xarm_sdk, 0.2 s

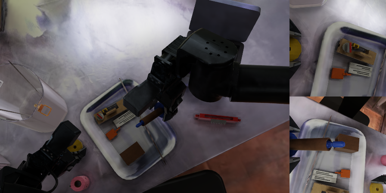R 335 -51 102, -35 20 -91, 82 53 -20, 43. L 311 197 19, 25 -40 -88, -84 -54 0, 42. Camera 206 25 1006, 19 -5 -98, -26 -97 0
right.set_servo_cartesian([334.8, -51.0, 102.3, -167.5, -20.7, 118.5])
right.set_gripper_position(341)
left.set_servo_cartesian([310.7, 196.9, 18.9, 179.8, -28.3, -57.1])
left.set_gripper_position(331)

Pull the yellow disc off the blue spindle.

right.set_servo_cartesian([334.7, -50.7, 102.4, -167.5, -20.6, 118.5])
right.set_gripper_position(0)
left.set_servo_cartesian([310.3, 197.1, 17.9, 179.9, -27.8, -57.2])
left.set_gripper_position(454)
